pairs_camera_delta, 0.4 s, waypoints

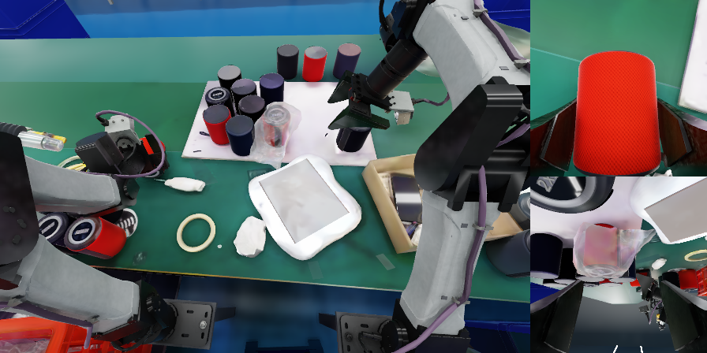R 169 -155 525, -32 44 84, -15 85 -51, 87. L -341 -59 639, -16 -54 83, 98 -20 6, 80. Camera 546, -5 -51 -86

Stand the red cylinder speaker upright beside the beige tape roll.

R: position x=+0 y=-1 z=+0 rotation rx=+0.2 ry=-0.1 rz=+0.1 grip=+1 | L: position x=+15 y=-27 z=-50 rotation rx=-5.3 ry=+6.9 rz=+9.0 grip=-41
